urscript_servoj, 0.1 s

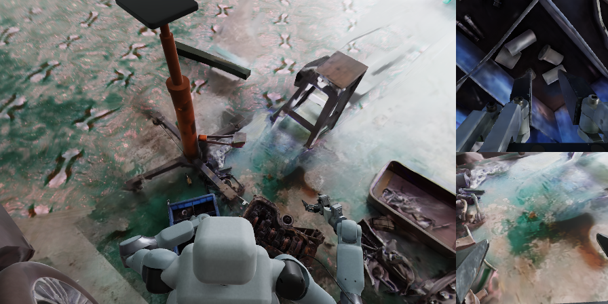R joints -101 43 69 106 35 -29 -40, 428 -456 396, 76 29 -58, 38 -93 3, 101. L joints 42 -52 37 -103 -131 -32 -73, 270 121 94, 1 1 -100, 89 -46 1, 26. Camera -86 -3 1631, 54 1 -84, 3 -100 1
servoj([-1.7593, 0.7452, 1.2083, 1.8547, 0.6120, -0.5052, -0.7006]) # right
rq_move(0) # right
servoj([0.7350, -0.9085, 0.6526, -1.7900, -2.2866, -0.5641, -1.2823]) # left
rq_move(190) # left

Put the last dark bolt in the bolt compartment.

servoj([0.6403, -0.9136, 0.6766, -1.8856, -2.2449, -0.5307, -1.3752]) # left
